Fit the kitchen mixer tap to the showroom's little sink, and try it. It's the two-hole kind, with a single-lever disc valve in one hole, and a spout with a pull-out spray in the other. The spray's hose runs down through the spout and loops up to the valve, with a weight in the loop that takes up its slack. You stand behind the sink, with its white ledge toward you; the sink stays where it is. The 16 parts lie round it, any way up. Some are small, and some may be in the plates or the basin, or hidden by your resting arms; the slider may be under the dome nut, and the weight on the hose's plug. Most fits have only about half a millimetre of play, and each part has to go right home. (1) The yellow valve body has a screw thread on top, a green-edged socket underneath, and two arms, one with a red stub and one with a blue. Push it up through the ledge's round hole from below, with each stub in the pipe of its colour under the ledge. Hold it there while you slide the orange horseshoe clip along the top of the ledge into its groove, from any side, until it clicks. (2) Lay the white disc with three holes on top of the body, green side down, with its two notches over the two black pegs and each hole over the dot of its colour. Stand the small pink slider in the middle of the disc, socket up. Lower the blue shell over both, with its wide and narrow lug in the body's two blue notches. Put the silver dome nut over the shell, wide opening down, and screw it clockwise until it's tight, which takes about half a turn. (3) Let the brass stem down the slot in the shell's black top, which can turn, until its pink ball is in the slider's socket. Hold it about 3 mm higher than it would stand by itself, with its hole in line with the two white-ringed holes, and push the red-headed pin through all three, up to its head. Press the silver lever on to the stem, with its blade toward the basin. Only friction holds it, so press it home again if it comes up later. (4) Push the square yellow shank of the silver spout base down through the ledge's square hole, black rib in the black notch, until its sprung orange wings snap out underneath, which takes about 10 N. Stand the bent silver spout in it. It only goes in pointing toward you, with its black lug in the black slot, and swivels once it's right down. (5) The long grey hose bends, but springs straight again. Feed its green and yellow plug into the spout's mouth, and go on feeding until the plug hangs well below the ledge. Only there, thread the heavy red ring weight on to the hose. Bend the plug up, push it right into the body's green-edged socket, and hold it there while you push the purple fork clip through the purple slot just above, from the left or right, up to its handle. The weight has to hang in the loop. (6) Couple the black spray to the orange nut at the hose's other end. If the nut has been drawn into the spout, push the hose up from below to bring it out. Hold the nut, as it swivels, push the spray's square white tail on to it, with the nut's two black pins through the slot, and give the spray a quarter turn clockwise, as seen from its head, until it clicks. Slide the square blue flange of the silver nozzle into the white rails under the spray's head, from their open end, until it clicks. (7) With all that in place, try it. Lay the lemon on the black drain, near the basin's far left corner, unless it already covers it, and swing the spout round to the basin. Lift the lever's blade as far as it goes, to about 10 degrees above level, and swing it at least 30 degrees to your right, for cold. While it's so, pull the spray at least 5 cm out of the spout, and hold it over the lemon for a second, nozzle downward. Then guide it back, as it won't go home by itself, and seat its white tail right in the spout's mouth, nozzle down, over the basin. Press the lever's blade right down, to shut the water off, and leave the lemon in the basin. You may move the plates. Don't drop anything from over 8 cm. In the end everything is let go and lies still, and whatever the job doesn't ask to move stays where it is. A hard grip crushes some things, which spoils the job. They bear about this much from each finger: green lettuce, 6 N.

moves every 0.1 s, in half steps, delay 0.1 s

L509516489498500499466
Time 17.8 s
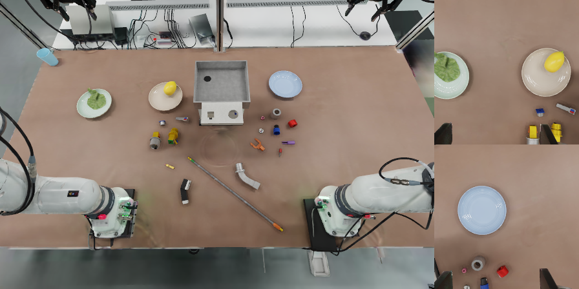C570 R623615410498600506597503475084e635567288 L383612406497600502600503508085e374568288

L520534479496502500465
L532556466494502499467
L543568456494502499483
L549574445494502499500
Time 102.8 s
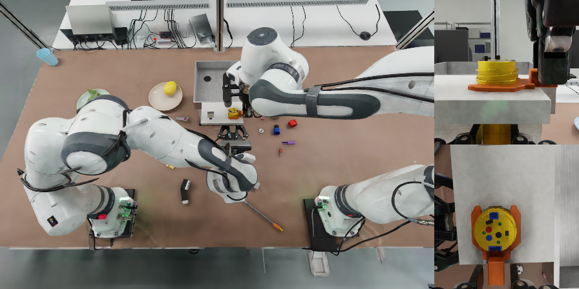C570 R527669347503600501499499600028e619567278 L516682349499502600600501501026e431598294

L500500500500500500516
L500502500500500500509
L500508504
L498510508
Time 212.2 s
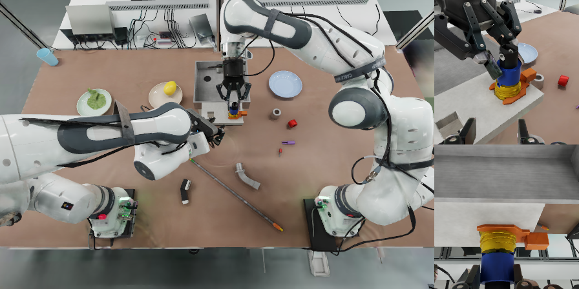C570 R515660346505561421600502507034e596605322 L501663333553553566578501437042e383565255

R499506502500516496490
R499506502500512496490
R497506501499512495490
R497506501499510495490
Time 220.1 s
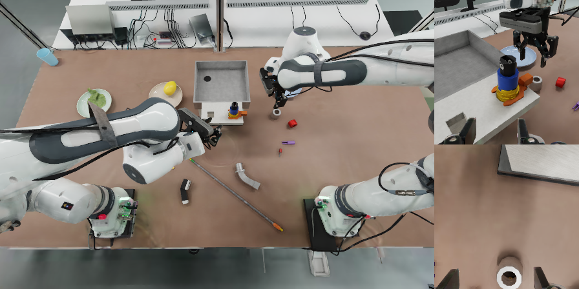C570 R568697378498600492476508597074e623571295 L498656329553553566578500437042e379566245

R554582511511452502500
R540562508508466502500
R534556506506472501500
R529550506507474500500
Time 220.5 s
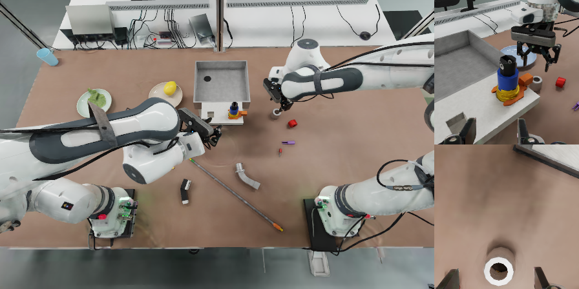C570 R575707379499600496454503589074e624572298 L498656329553553566578500437042e379566245

R524540503505480499500
R522540502504482500500
R522536502504484500500
R521532501504488500500
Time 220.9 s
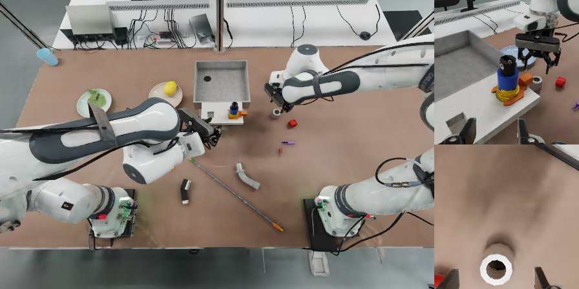C570 R577712380499600498445501583074e624573300 L498656329553553566578500437042e379566245

R521532501504490500500
R519530500504490500500
R517526499503492502500
R517524499502492501500
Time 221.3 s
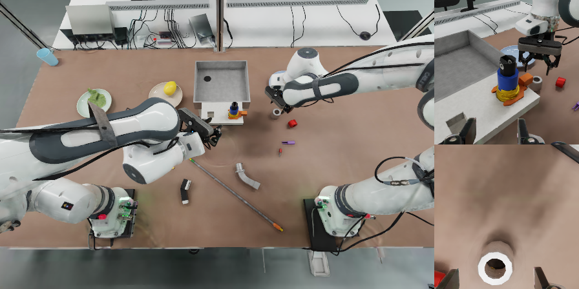C570 R578714380499600499440500580074e624574301 L498656329553553566578500437042e379566245

R519524500502492501500
R516524500503494499500
R514524499504494500500
R513522498
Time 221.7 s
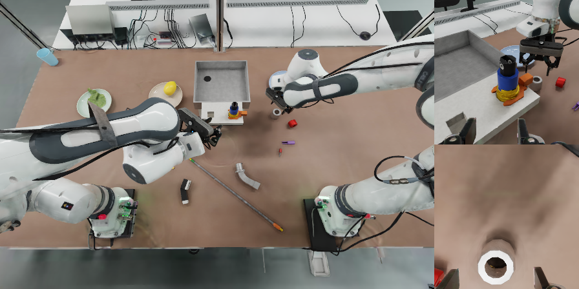C570 R579716381500600499438500578074e625575302 L498656329553553566578500437042e379566245

R514520497
R514516497
R514514497
R513514498
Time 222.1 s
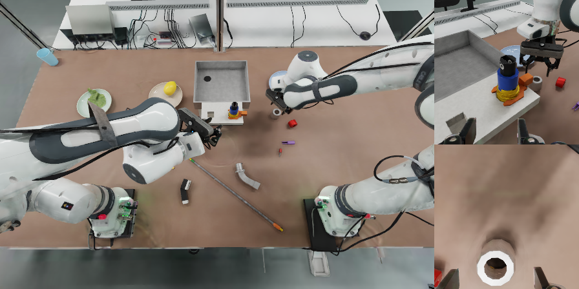C570 R580717381499600500437500578074e625575303 L498656329553553566578500437042e379566245

R511512497
R511512497
R511512497
R511512497
R511512497
R511512497
R507510497
R504504498
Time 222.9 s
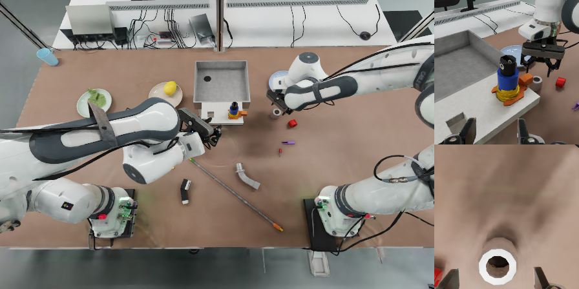C570 R581718381499600501437499577074e625575303 L498656329553553566578500437042e379566245

R498500499
hold
R497498501
R497498501
R497498501
R497498501
R497498501
R496498500
R497498501
R497498501
R497498501
R497498501
R497498501
R497498501
hold
R499500502500498500500
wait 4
R500512500
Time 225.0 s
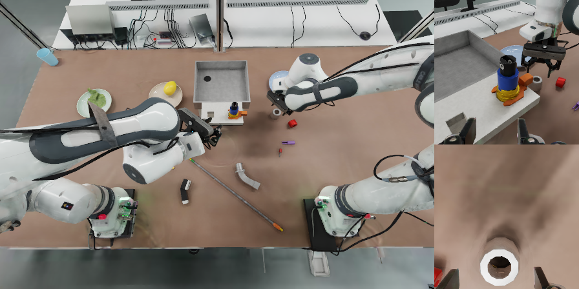C570 R581719380499600501436499577074e625575304 L498656329553553566578500437042e379566245

R499526502
R499538502
R502546501
R503540502
R502536504
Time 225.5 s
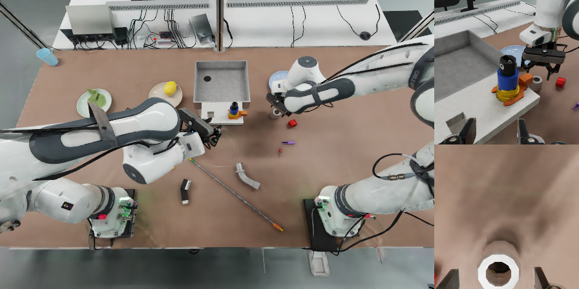C570 R581723380499600501434498575074e625577306 L498656329553553566578500437042e379566245

R501528505498506499500
R501520505498506499500
R500518507499506497500
R500518507501506498500
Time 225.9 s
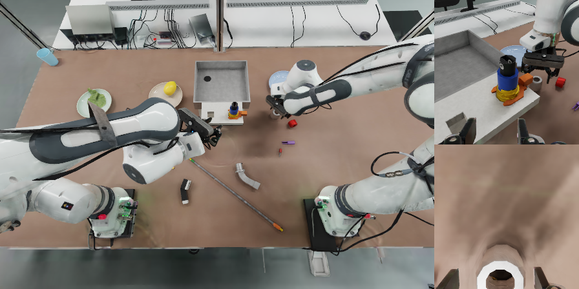C570 R581727380499600500434499575074e625579309 L498656329553553566578500437042e379566245

R500518507501506498500
R500518507501508498500
R499516506499508497500
R499514506499508497500
